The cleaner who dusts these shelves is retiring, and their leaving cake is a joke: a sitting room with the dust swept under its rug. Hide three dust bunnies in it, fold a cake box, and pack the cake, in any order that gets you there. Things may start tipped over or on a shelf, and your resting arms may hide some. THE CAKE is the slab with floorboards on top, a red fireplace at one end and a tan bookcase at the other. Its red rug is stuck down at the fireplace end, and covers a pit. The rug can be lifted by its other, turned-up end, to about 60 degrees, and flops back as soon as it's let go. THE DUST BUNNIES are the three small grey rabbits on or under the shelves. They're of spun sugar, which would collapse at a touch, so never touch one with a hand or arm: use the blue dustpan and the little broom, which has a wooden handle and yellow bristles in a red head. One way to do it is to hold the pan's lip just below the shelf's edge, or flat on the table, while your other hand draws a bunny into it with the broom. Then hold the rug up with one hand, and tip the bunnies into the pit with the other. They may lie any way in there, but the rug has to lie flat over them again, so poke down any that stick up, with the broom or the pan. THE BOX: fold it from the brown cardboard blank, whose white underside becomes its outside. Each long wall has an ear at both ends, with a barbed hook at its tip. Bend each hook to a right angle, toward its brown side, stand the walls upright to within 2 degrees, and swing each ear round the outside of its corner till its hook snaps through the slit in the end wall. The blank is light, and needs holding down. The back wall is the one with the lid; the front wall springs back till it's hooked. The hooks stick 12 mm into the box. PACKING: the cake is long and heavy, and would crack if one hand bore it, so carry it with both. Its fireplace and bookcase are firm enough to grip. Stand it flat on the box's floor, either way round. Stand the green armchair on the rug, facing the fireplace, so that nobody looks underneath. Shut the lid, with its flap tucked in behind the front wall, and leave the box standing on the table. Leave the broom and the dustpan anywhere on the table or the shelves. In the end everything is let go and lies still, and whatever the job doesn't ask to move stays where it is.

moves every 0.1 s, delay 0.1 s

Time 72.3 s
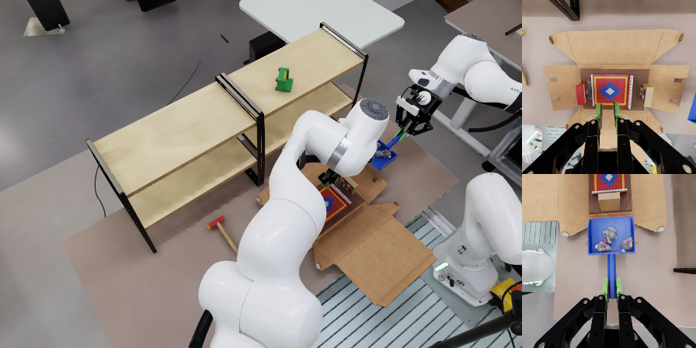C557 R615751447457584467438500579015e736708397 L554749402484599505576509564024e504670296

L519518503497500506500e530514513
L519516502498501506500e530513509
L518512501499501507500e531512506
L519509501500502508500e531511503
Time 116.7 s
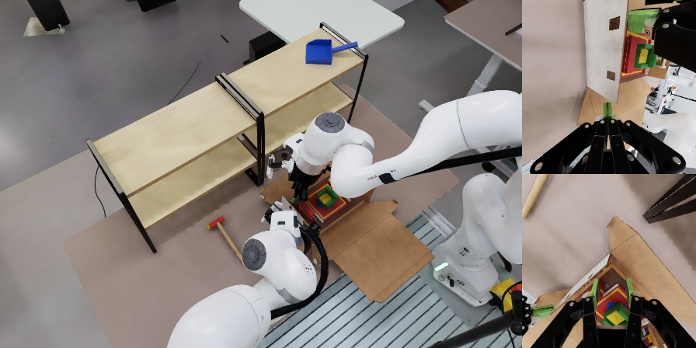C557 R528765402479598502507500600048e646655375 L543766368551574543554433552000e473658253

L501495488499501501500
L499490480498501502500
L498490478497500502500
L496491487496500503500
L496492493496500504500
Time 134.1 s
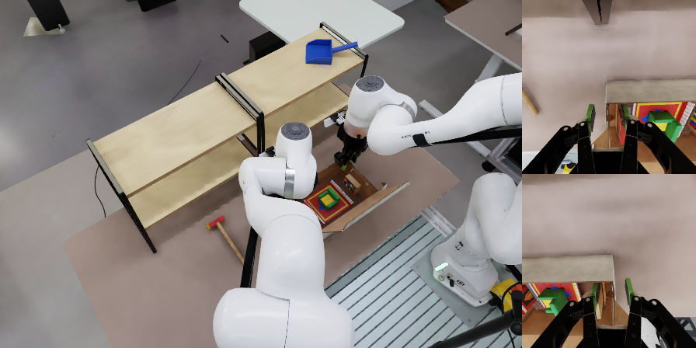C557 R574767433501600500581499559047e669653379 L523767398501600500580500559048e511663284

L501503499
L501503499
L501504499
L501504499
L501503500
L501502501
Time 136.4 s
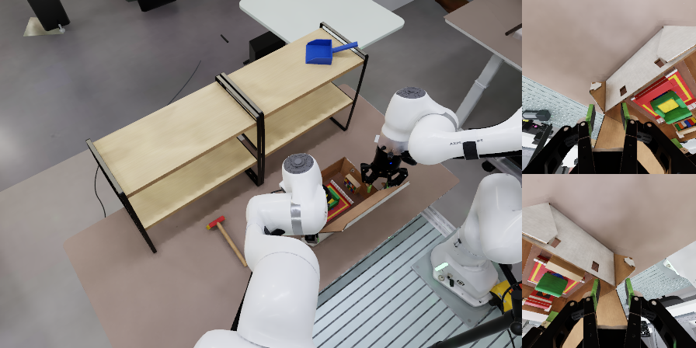C557 R592765404497597477599500484047e696659368 L542765371522597496516500599048e503655265

R499505507503492500500 L496505502500509502500
R499504506502494499500 L496505503500507502500
R499502504503490500500 L497503503500510502500
R500500504504484500500 L496501501501516503500
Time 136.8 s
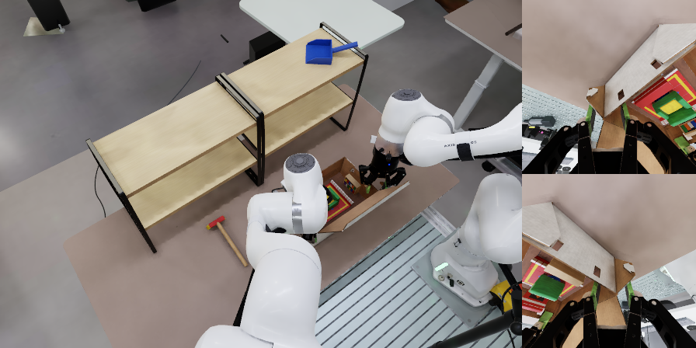C557 R592766406499598480600500497047e693658369 L541767371519598495530499596048e504656267

R500501505505482500500 L497501502501518504500
R500501506504482500500 L497502503501518504500
R498500505504482501500 L498502503501518503500
R497500504503482501500 L498502504501518503500
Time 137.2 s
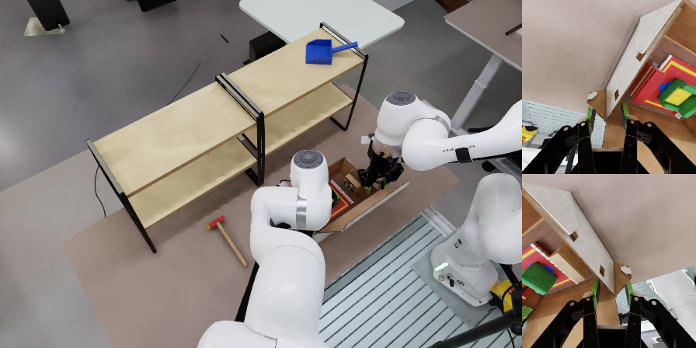C557 R592767408503599487597500525047e692658370 L540767372512599492554500584048e506656268

R496500502503482501500 L499501505502519502500
R496501503503482501500 L500502505502519502500
R497501502502482501500 L500502504501518502500
R497501501502482501500 L501502503501518502500
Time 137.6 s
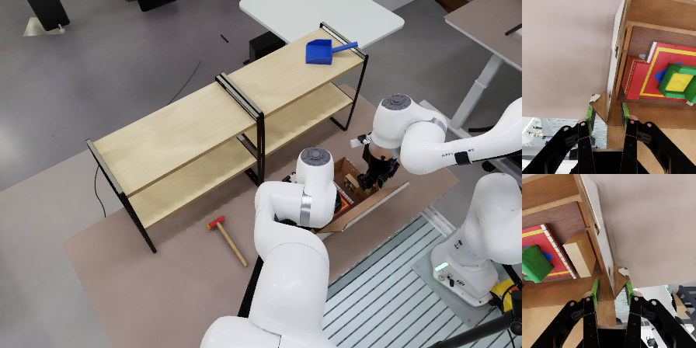C557 R591767408505599491586500551047e691657372 L540767373506600493576500565048e507657270

R498500501501490500500 L502501502500510501500
hold
hold
hold
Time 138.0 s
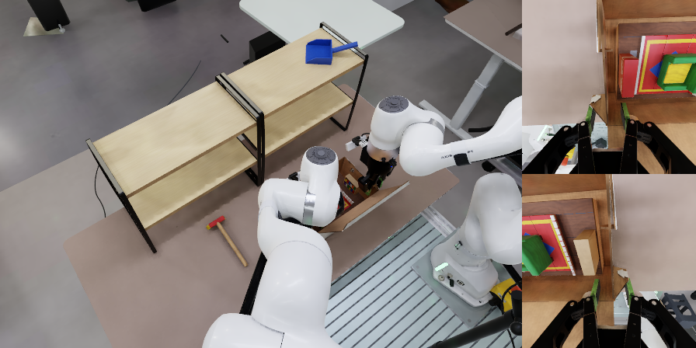C557 R590767408506600493581499558047e691657373 L540767374505600493581500558048e508657270

hold
hold
hold
hold
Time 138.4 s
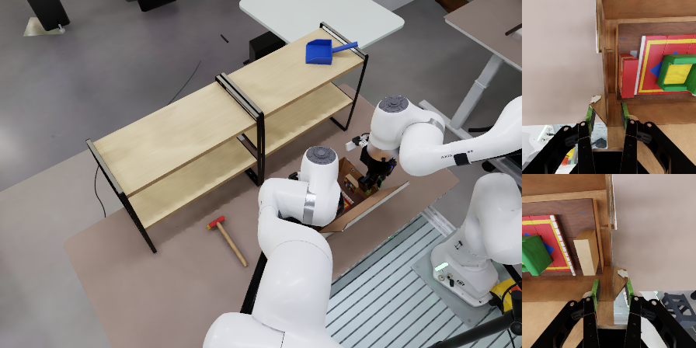C557 R590767408506600493581499558047e691657373 L540767374505600492581501559048e508657271

hold
R500500500500500500460 L499500501500501500460
R500501501500501500460 L499501501500501500460
R500501501500501500460 L498501501500500500460
R499501501500500501466 L499501500500500500466
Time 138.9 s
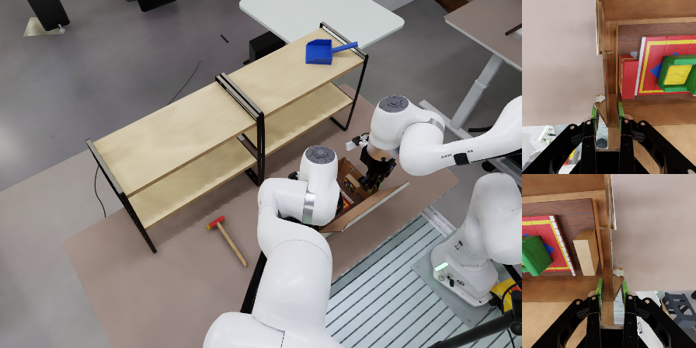C557 R591767408506600492582499558023e691657373 L540767374505600492581501558025e508657271

R499501501500500501476 L499501500500500499476
R498501501500501501487 L500501500500500499486
R499501501500501500494 L500502501501500500494
R499501501500501500493 L500502501501501500494
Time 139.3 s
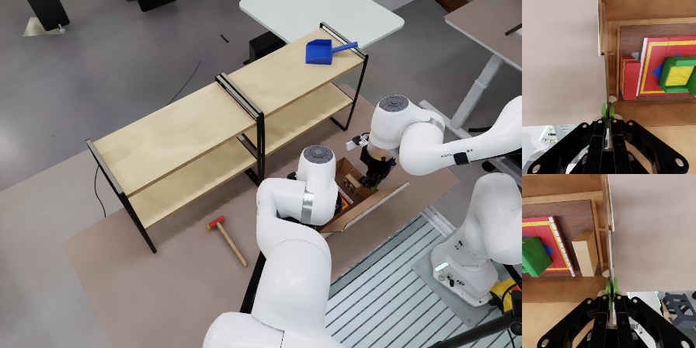C557 R590767409506600492582500557006e691657374 L539767374505600492581501558006e508657271

R499501501501501500493 L500502501501501500494
R499501501 L500502501
R499501501 L500502501
R499501501 L500502501
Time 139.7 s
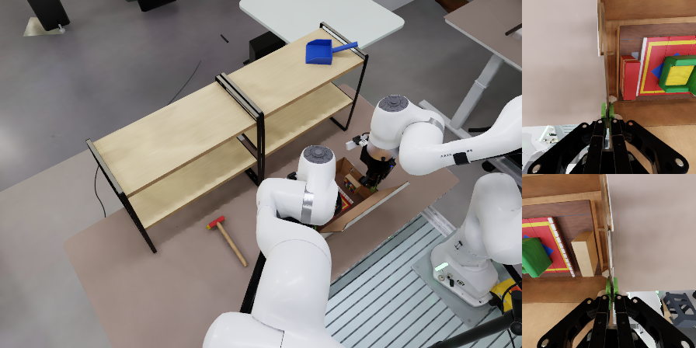C557 R590767409506600492582500557006e691657373 L539767374505600492582500558006e508657271

R499501501 L500502501
R499501501 L500502501
R499501501 L500502501
R499501501 L500502501
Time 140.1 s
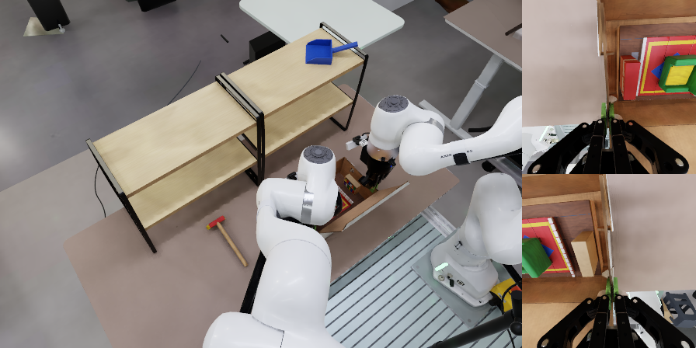C557 R590767409506600493582499557006e690657373 L539767374505600492582500558006e508657271

R499501501500500501528 L500502501501500500520
R499501501500500501528 L500502501501500500520
R499501501500500501527 L500502501501500500519
R502500501500500499518 L500501499500500500509
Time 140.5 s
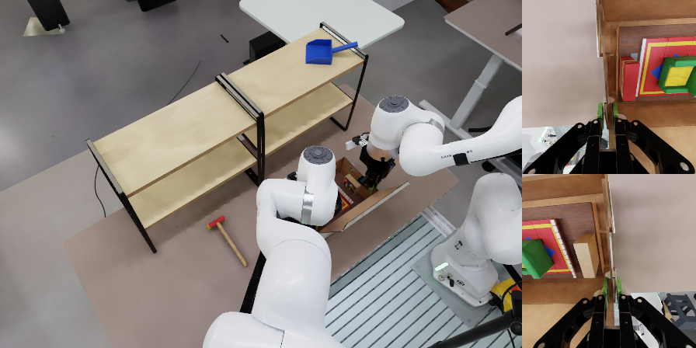C557 R590767409505600493583500557026e690657373 L539768374505600492582500558026e508657271

R501499501500500499508
hold
hold
hold
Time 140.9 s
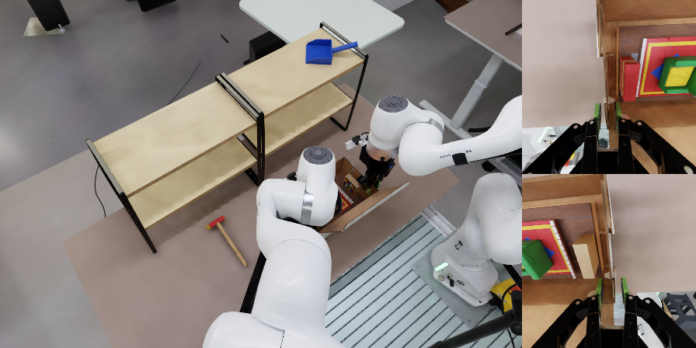C557 R590767409505600493583499556034e690657373 L539768374505600492582500558027e508657271

hold
hold
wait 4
R501483501500499501500 L501482501
R502466503 L502465501
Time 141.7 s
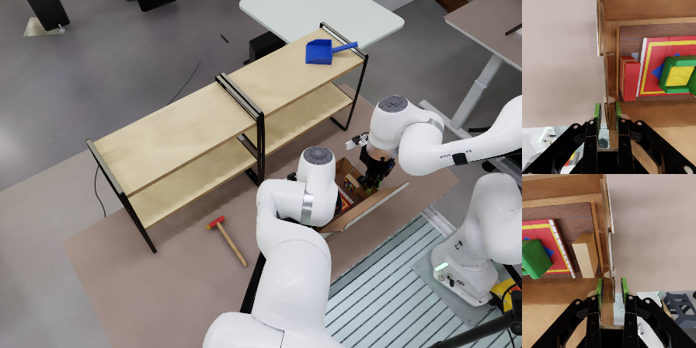C557 R590766409505600493582499557034e691658373 L540766374506600493582499558027e507657270

R509460519501499501500 L506450499501499502500
R514470533502500501500 L510451498503499504500
R513482539503500502500 L514459499504500504500
R511485533 L512464499503500504500
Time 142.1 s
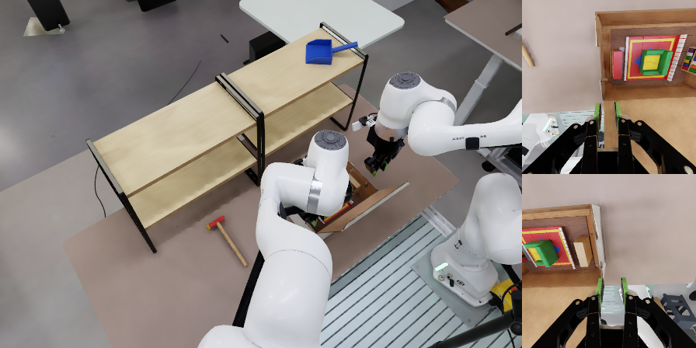C557 R594752421503600496582500557034e696659371 L544746374503600497582499558027e505655265

R510487526502500501500 L508472499502500503500
R509489523 L508475499502500503500
R506492518502500501500 L506481499502499502500
R505494516 L505483499502499502500
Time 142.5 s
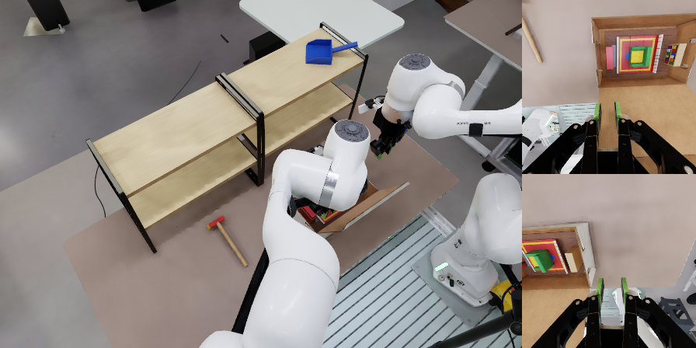C557 R598747430502600499582500557034e697660371 L548735374500600501581500558027e504655262

R504496513 L504487499
R504496511501500501500 L504489499501500501500
R503497508 L507484496502500502500
R502498506e498499496 L512477493502500503500
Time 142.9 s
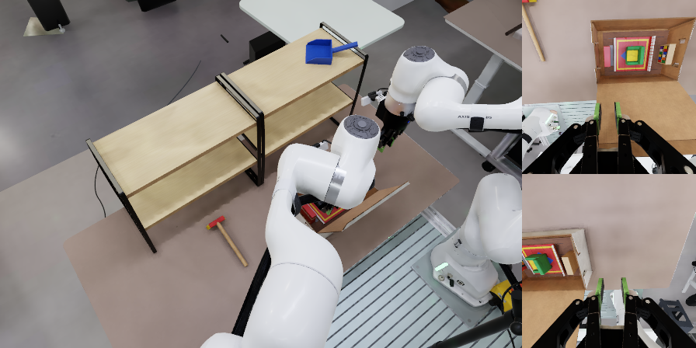C557 R599745435501600500582499557034e697660371 L550730374498600504581499558027e504654260

R501499503e497499497 L521468484502500503500
L526466479502500503500
L526476475502500502500
L523486476502499502500
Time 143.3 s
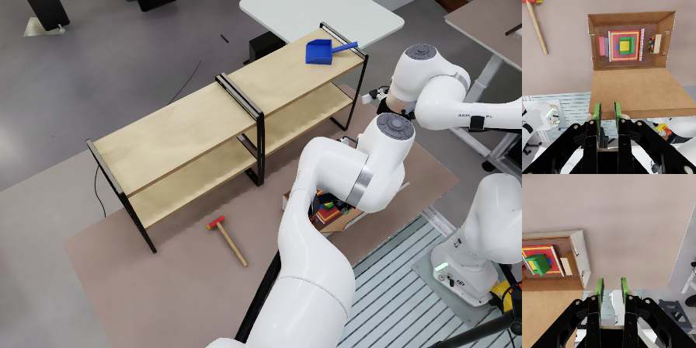C557 R599744435501600500582499557034e697659370 L561717365495600507582500558027e503654257

L511505487
L504515495
L496515504
L495508507
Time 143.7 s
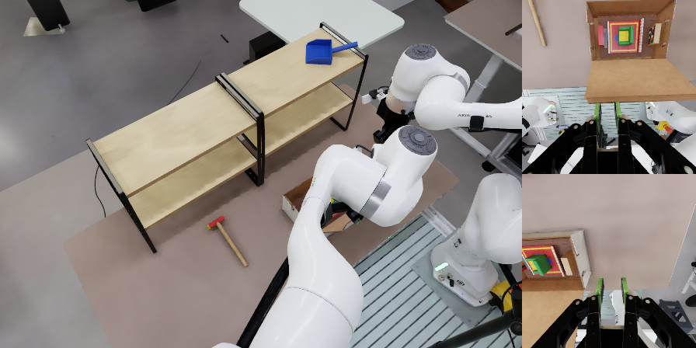C557 R599744435501600500582500557034e697659370 L563720362494599508581500559027e503654255

L494503508
L494504510
L493506511
L494508510
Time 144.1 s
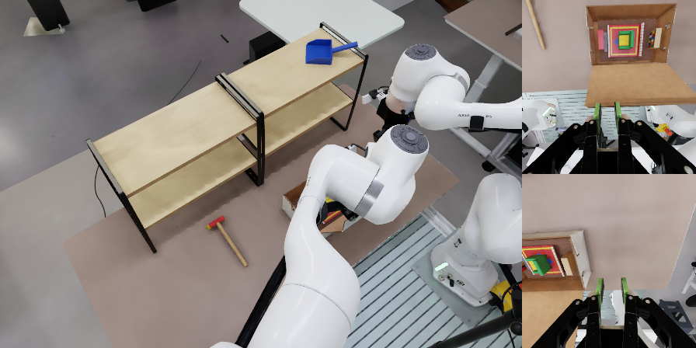C557 R599744435500600500582500557034e697659370 L561722365494599508581500559027e503654256

L495509508
L496510507
L497509505
L498507504
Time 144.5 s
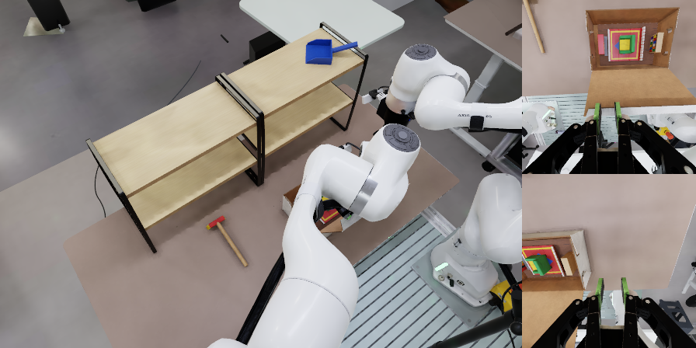C557 R599744435500600500582500557034e697659370 L559725367494599508581500559027e503654257

L499502502
L500500501
L502490498
L504481495
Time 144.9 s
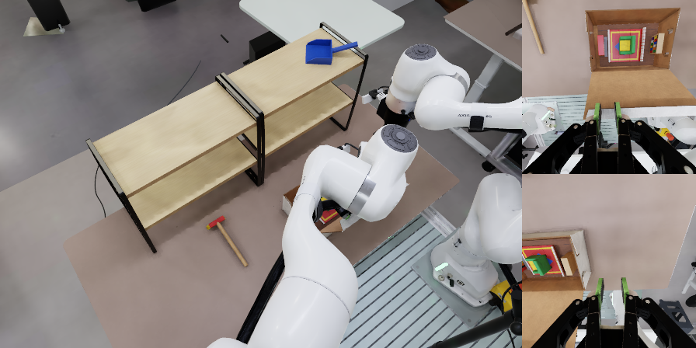C557 R599744435500600500582500557034e697659370 L559724368494599509581500558027e503654257

L510480485
L514487479
L517501476
L515508476
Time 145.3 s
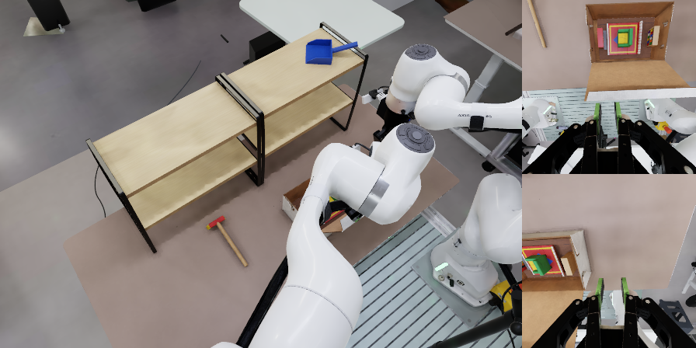C557 R599744435500600500582500557034e697659370 L565719360494599508581500558027e502654254

L509519486
L503524495
L499525502
L499522502
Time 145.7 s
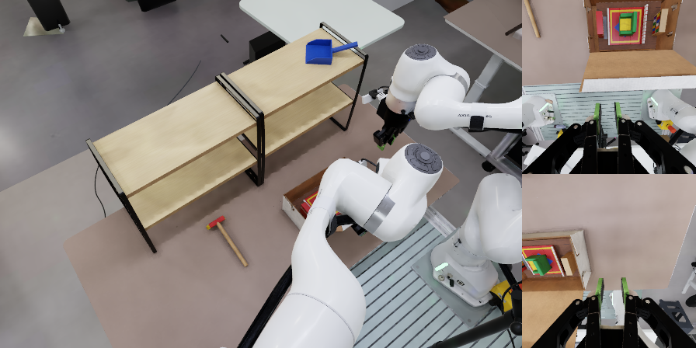C557 R599744435500600500582500557034e697659370 L567728356494600508581500558027e501654252

L499516502
L499515502
L499512502
L499510502
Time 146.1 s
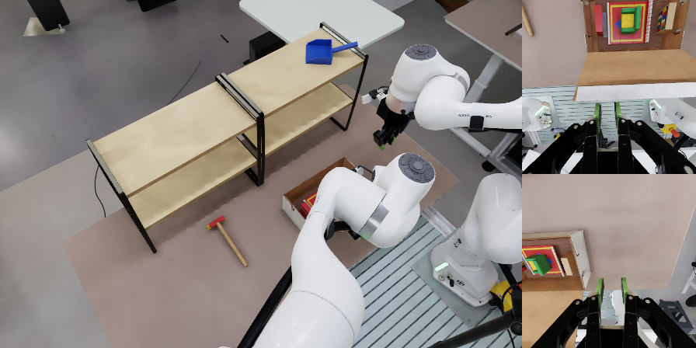C557 R599744435500600500582500557034e697659370 L567734356494600508581500558027e502654253

L499505502
L500501502
hold
hold
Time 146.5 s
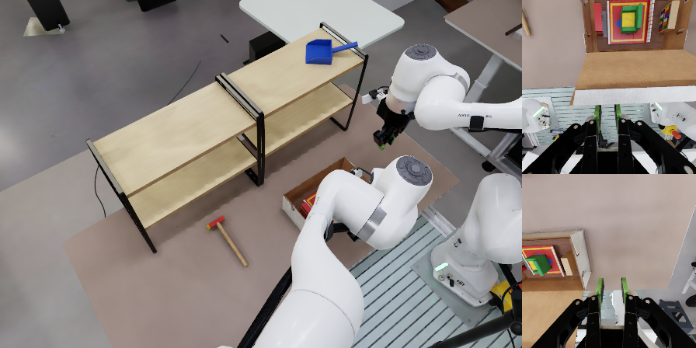C557 R599744435500600500582500557034e697659370 L567735356494599508581500558027e502654253

hold
hold
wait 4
L492494511
L484487523
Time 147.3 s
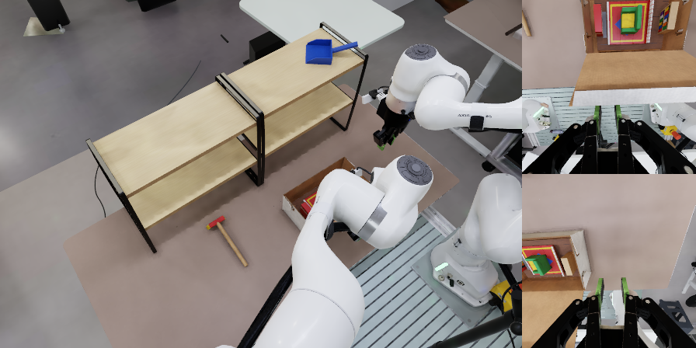C557 R599744435500600500582500557034e697659370 L566734358494599509581500559027e502654254

L477483531
L478485531
L478489532
L477492534
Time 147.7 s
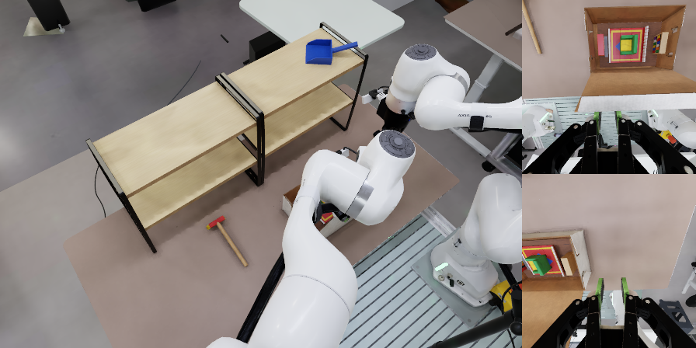C557 R599744435500600500582500557034e697659370 L557728371494599509581500559027e504654259

L477498535
L476502535
L477509534499501499500
L478513533498501498500
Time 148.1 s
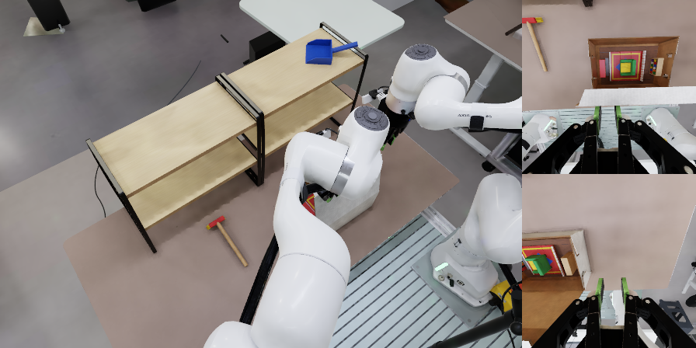C557 R599744435500600500582500557034e697659370 L547729385494600508581501558027e508657268

L479519532498500498500
L480523531498500498500
L483527527498501498500
L484530525498501497500
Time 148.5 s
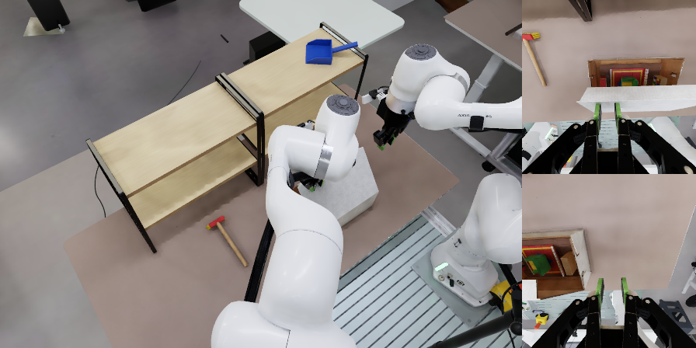C557 R599744435500600500582500557034e697659370 L538739397496600504581501558027e511660277

L488531520
L490531516499500498500
L494527511
L495525508498500498500
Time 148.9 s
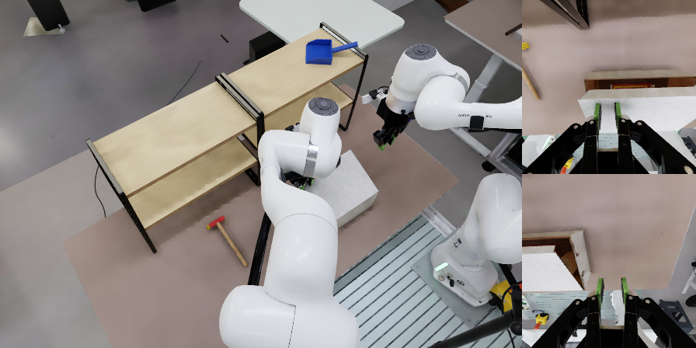C557 R599744435500600500582500557034e697659370 L534751403498600501581501558027e513664285

L497520505
L498516503
L499514502
L499514502
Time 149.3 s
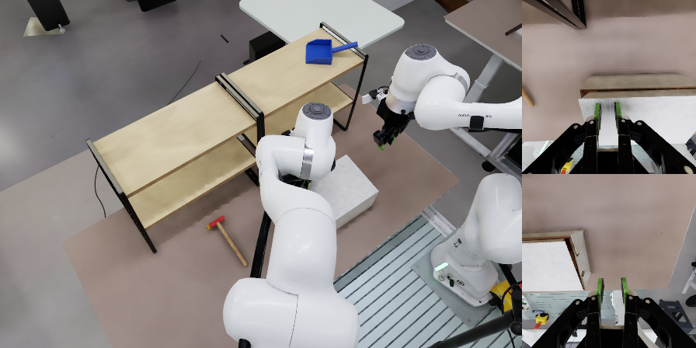C557 R599744435500600500582500557034e697659370 L533758404499600500581501558027e514666288

L499514502499500498500
L499512502
L499506501
L500503501
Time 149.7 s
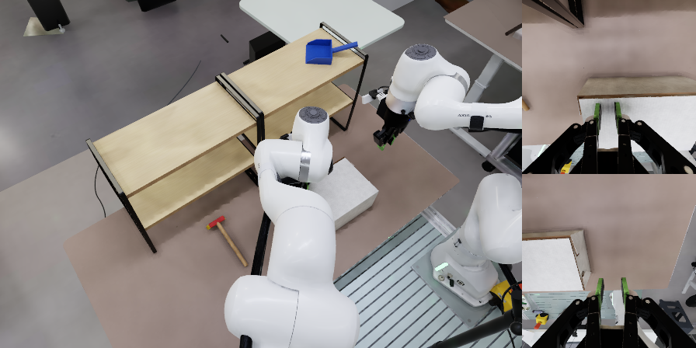C557 R599744435500600500582500557034e697659370 L533761405500600499581500558027e515667290

L500503501
L500503501
L500503501
L500503501
L500503500
L500503500
L500488500500500500518
L499473499500500500518
L495464491500500500514
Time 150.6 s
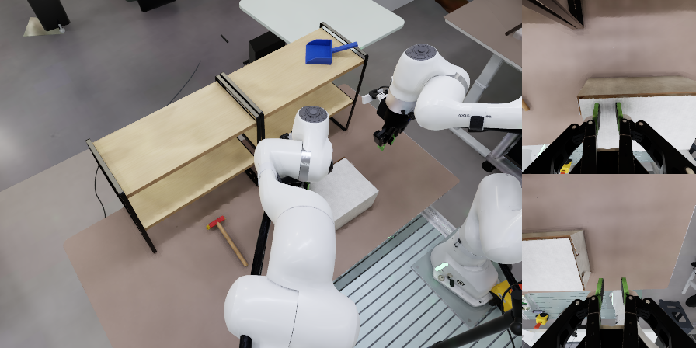C557 R599744435500600500582500557034e697659370 L533757405500600500581500558040e514666288

L490468483
L488481481
L489486482
L491489484
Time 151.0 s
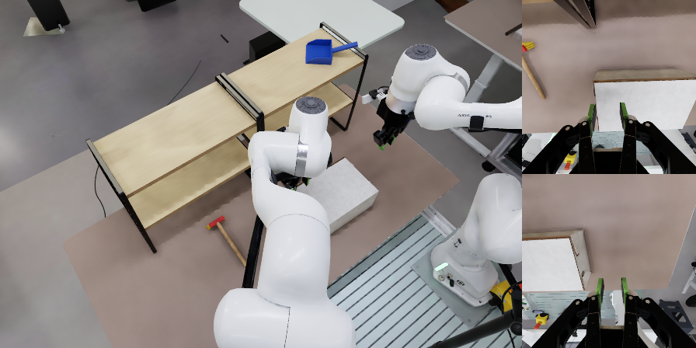C557 R599744435500600500582500557034e697659370 L529747399500600499581500558045e510662282

L492489485
L494491488
L495492490
L496494491
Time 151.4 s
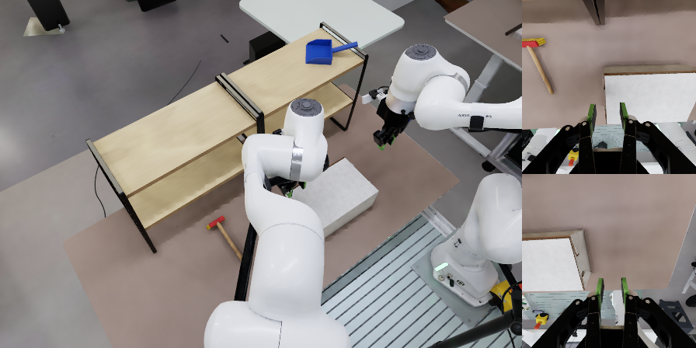C557 R599744435500600500582500557034e697659370 L526743394500600499581500558045e508659277

L496494492
L497496494
L499498497
hold
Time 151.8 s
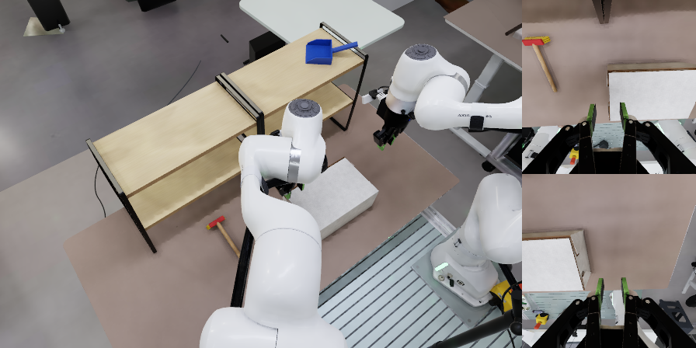C557 R599744435500600500582500557034e697659370 L525742392500600499581500558045e507659275

hold
hold
hold
hold
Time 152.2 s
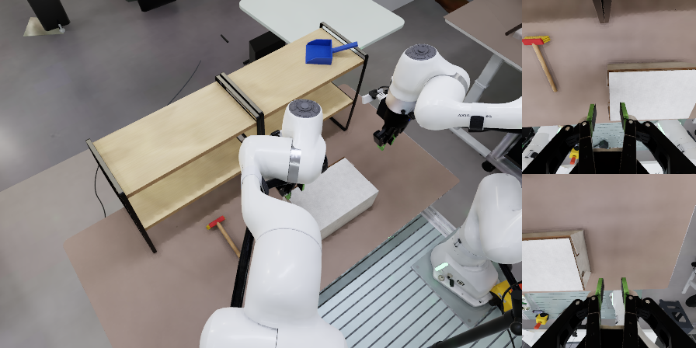C557 R599744435500600500582500557034e697659370 L525742392500600499581500558045e507659275

hold
hold
hold
hold
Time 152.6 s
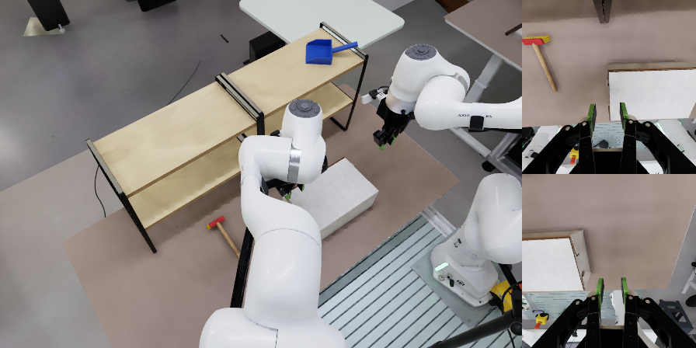C557 R599744435500600500582500557034e697659370 L525742392500600499581500558045e507658275

hold
hold
hold
hold
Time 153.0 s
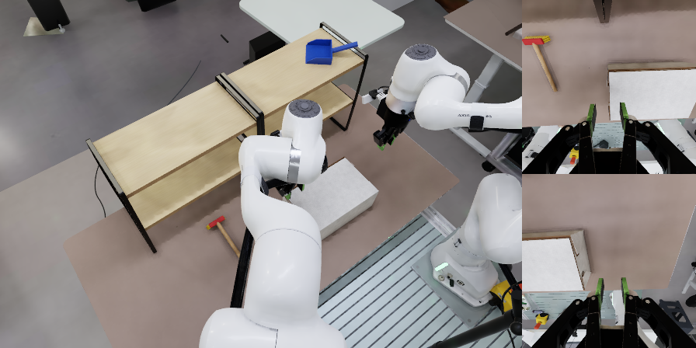C557 R599744435500600500582500557034e697659370 L525742392500600499581500558045e507658275

done
